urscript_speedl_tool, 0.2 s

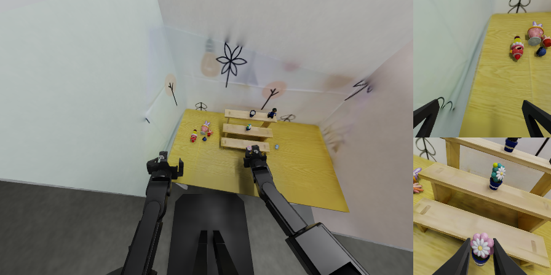R 229 566 256, 0 37 93, 97 -22 9, 27. L -180 526 182, -10 56 82, 99 15 2, 99. Base. Camera 676, 0 86 50, 100 0 0

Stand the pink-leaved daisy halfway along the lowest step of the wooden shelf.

speedl(in_tool([-0.027, -0.027, 0.024, -0.24, 0.42, 0.32]), a=5) # right
rq_move(232) # right
speedl(in_tool([0.000, 0.000, 0.000, 0.00, 0.00, 0.00]), a=5) # left
rq_move(3) # left
set_base([0.000, 0.000, 0.00])
